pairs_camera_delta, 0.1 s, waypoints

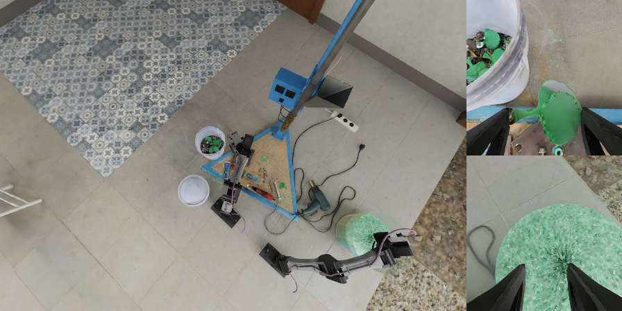R 857 463 1010, 64 0 77, 30 92 -25, 36. L 13 -90 1241, -36 -35 87, 84 -53 14, 61. Camera 1362, 0 -26 -97

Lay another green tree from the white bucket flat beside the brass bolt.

R: position x=+0 y=+0 z=+0 rotation rx=-0.1 ry=+0.6 rz=-0.1 grip=+1 | L: position x=+31 y=+23 z=-8 rotation rx=+0.9 ry=-0.5 rz=-2.1 grip=-5
